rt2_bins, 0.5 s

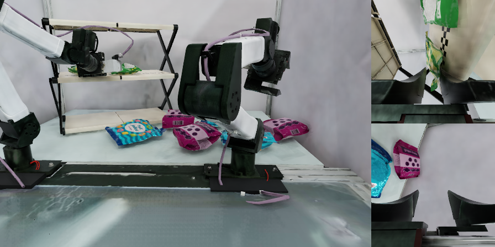R 205 -450 239, 84 -39 -37, 26 -30 92, 84. L 394 263 262, 96 18 -20, -19 -10 -98, 35. Camera -605 -178 324, 96 4 -28, 4 -100 0

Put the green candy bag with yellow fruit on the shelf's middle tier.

0 128 128 128 128 128 128 0 107 125 135 128 124 131 94
